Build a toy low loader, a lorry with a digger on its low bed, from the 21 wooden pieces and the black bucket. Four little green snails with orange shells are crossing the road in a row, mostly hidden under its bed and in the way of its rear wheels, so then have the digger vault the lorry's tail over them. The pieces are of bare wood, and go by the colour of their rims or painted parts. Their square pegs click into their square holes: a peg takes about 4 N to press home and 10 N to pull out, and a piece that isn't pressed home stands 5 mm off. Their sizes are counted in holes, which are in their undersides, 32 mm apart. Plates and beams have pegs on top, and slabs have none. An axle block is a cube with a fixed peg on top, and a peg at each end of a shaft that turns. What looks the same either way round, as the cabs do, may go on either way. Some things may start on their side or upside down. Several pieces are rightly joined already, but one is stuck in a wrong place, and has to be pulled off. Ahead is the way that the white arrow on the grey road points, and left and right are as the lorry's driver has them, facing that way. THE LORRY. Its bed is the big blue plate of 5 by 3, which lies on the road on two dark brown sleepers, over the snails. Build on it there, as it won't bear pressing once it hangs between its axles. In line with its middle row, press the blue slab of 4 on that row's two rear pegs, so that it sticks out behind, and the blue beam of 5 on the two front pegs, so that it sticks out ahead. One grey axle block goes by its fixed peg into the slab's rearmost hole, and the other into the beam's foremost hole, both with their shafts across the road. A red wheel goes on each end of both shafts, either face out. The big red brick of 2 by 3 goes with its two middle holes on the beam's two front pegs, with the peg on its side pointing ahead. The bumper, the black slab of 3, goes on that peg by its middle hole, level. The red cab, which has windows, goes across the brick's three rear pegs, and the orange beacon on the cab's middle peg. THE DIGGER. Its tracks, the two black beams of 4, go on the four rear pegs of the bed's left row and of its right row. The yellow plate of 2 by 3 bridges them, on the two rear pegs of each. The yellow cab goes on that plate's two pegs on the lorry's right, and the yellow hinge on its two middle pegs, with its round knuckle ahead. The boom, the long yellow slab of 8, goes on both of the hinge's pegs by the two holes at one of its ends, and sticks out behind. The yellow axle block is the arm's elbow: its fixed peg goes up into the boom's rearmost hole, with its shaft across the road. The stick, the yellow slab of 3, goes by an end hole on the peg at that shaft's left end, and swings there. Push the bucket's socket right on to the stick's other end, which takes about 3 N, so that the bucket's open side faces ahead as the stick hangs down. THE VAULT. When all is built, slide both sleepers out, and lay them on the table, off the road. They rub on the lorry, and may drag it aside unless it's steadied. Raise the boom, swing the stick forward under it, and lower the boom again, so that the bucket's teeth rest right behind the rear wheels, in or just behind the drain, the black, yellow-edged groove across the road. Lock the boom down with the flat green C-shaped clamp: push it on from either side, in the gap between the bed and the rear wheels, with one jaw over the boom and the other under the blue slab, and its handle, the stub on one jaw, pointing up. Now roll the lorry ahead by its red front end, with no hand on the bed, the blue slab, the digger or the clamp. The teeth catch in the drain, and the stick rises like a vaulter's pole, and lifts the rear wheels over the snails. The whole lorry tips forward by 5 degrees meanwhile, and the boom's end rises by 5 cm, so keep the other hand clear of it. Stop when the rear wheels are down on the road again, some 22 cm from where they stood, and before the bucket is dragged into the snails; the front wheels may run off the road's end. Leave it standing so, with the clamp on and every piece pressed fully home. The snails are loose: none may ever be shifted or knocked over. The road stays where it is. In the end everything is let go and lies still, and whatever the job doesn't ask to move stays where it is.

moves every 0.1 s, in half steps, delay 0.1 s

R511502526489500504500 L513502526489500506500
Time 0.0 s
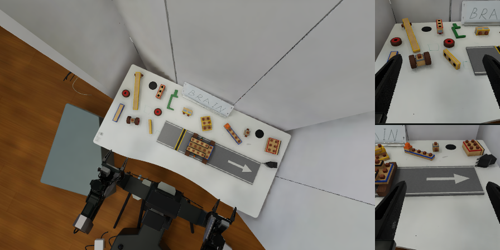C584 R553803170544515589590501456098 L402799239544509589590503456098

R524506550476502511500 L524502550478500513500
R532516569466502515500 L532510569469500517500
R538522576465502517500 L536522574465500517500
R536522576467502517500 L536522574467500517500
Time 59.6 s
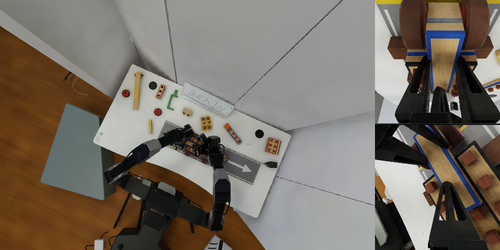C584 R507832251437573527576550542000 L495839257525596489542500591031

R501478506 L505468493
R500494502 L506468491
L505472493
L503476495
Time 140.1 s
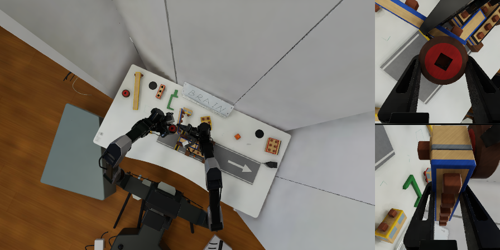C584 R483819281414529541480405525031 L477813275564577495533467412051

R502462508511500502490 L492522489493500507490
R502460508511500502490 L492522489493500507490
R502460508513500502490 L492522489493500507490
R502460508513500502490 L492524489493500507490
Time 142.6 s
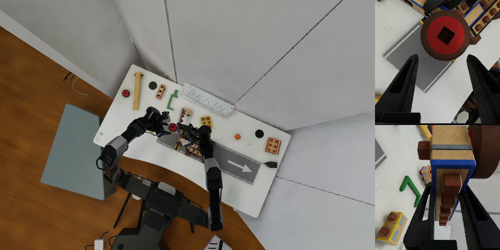C584 R483816282414520548495405531031 L470808276563578495535466413060

R495494505493512518490 L443492540507486503500
R495500503493512516490 L444502544507484505506
R493502504491514518490 L444510548509484504506
R493504504491512518490 L445514550509484504500
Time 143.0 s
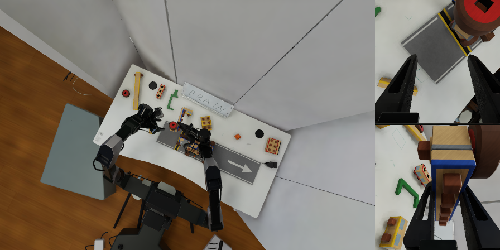C584 R483814284417511555511407535031 L459810283559580502545469416065

R493504504493512518490 L445516550507482505500
R495504505493514518490 L445518550507482505500
R495504505493514518490 L444520548507484505500
R495504503491512518490 L445520550507484505500
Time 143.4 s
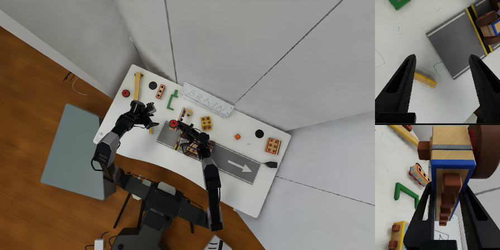C584 R483813285422503562526411537031 L449814292556582511555474421065

R495504505491512518490 L443522552505482505500
R495504505493514518490 L445522550505482505500
R493504506493514518490 L445524550506482507500
R493506504492512520490 L443524550507484507500
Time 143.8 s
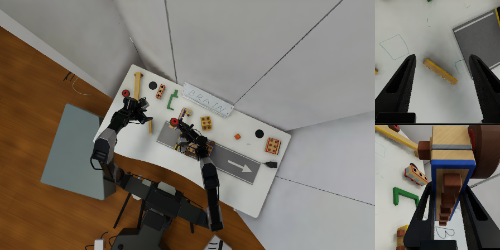C584 R482812286428496570542418538031 L438819300550584520566478428065

R495506503491512518490 L445522550507484505500
R495508505491514518490 L443522550505482505500
R495506505492514520490 L441522551506482507500
R493506504493512518490 L443522550506482507500
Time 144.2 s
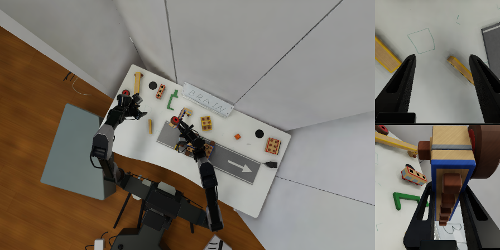C584 R482811288436490576557427538031 L427824308544586526574482435065

R495508503493512518490 L444520554507482507500
R495506505491514518490 L444520554507482507500
R493506506491514518490 L443520552507482505500
R493506504494512520490 L441522553507484505500
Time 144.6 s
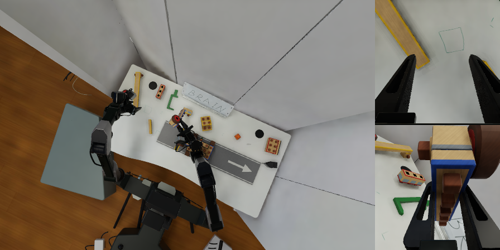C584 R482812289446487583569437535031 L416829317536587534582488444065

R495504505494512520490 L440522555506482507500
R495506505493512518490 L441522553506482507500
R493506506491514518490 L445522552507484507500
R493502506492516522490 L441522553507484507500
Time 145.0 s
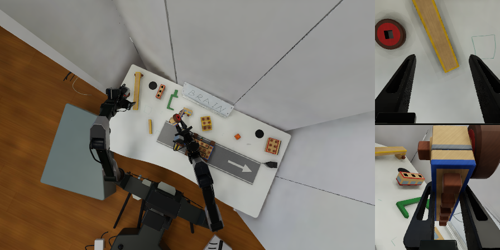C584 R482812290456485588580449531031 L405833326528588539588493453065

R493502506494512520490 L450518547505484505500
R493504506494512520490 L448522547505484505500
R495506507492516522490 L452522546505486505500
R493504506493512516490 L461518539505490505500
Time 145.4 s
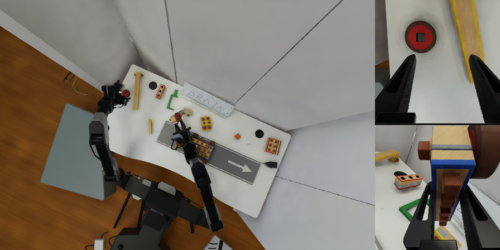C584 R482812292468484593590464524031 L396838333520588544593497462065

R491504504495510515490 L477524529505494503500
R497504507495512515490 L491528524
R495506505495510515490 L496528521
R493506504494508511490 L495522517502498502500
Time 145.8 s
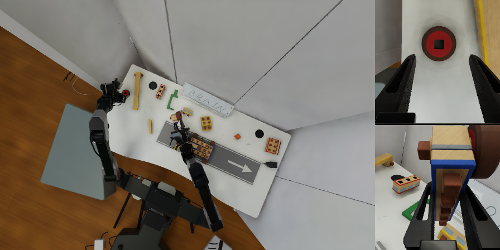C584 R482813293477484596595474519031 L393843337518588545594498465065

R495508505493512518490 L497510513
R495510507491518524490 L498498511
R491514508489520527490 L500492510
R489516506489518527490 L500490510
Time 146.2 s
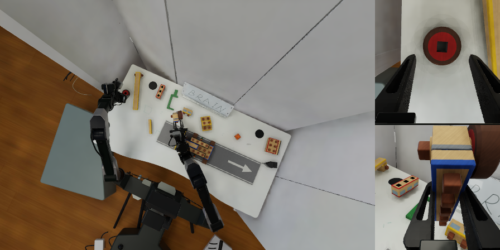C584 R482814294491488599599490508031 L392845337517588544594499466065

R491510504495510517490 L500490510
R493512506495510515490 L502492508
R497516507492516520490 L500492508
R495514503493512516490 L502492508
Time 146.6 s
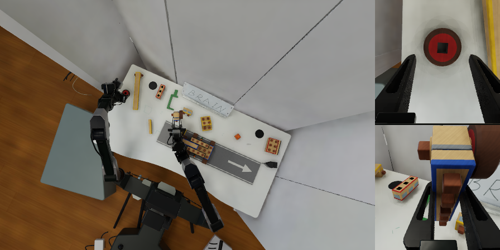C584 R482816296502492600600505498031 L392845338517588545594499466065

R490508500497504507490 L502492508
R496504501 L499492506
L499492506
L502492508
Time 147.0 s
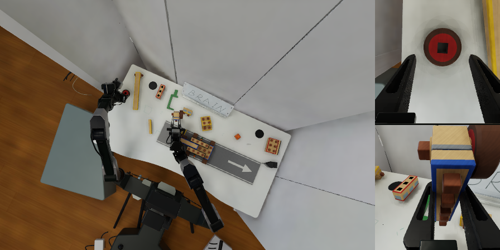C584 R481817296504493600600508497031 L392845338517588545594499466065

L502492508
L500492508
L500492508
L502492508
L502492508
L500492508
L500492508
L502492508
L501492506
L499492506
L500492508
L502492508
L502492508
L500492508
L500492508
L501492506
L501492506
L502492508
L502490508
L500490508
L500492508
L504494509506486499500
L509498513508472500500
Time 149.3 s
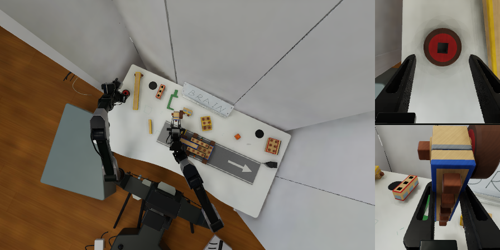C584 R481817296504493600600508496031 L392845338515587546596499471065

L513512512506474501500
L517520513506482499500
L511524516506490499500
L509532513
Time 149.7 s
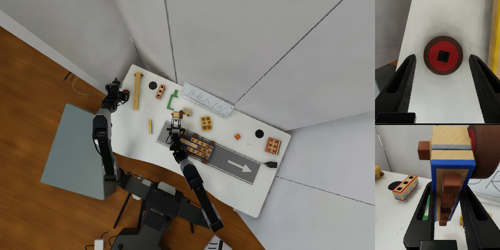C584 R481817296504493600600508496031 L393849340508586550599499485065

L506528511
L504522511
L504510509502500502460
L504500509502500502460
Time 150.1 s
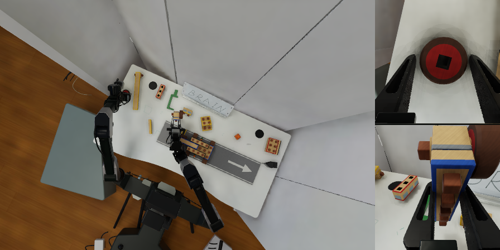C584 R481817296504493600600508496031 L393855340508587549599499486053

L506492509504502501460
L504492509504502499460
L504492507504502499460
L502492508504500501460
